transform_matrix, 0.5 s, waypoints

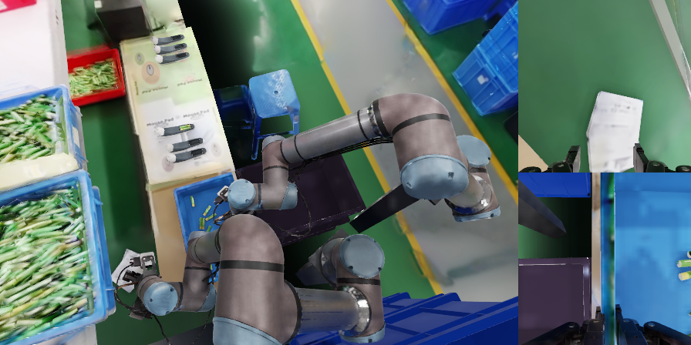R 336 397 65, 2 3 -100, 39 92 4, 12. L 403 794 63, 49 26 -83, 72 40 56, 57. Camera 109 510 1147, 28 -24 -93, -64 -77 0
right matrix: -0.920 0.391 0.023 0.336 0.392 0.920 0.029 0.397 -0.009 0.036 -0.999 0.065; gripper: 0.012
left matrix: -0.481 0.724 0.494 0.403 0.877 0.405 0.260 0.794 -0.011 0.558 -0.830 0.063; gripper: 0.057

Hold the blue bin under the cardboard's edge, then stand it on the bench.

right matrix: -0.921 0.389 0.022 0.337 0.390 0.920 0.026 0.398 -0.010 0.033 -0.999 0.060; gripper: 0.035
left matrix: -0.538 0.716 0.445 0.396 0.842 0.474 0.257 0.791 -0.026 0.513 -0.858 0.114; gripper: 0.087
